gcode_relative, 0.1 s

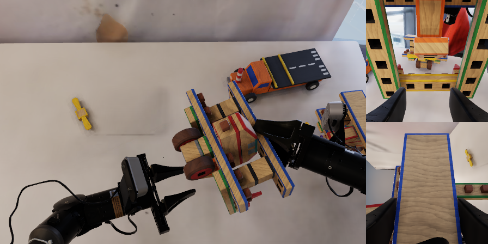R 262 -98 333, 48 87 -15, 4 -20 -98, 63. L 210 44 222, 32 -94 -14, -94 -33 2, 46. Camera 10 47 845, 48 0 -88, -1 -100 0

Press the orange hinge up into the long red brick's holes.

T1 G91 G1 X0.0 Y0.0 Z0.0 A0.0 B0.0 C0.0 S22.6
T2 G91 G1 X-0.1 Y-0.2 Z0.4 A0.0 B0.0 C0.0 S46.8
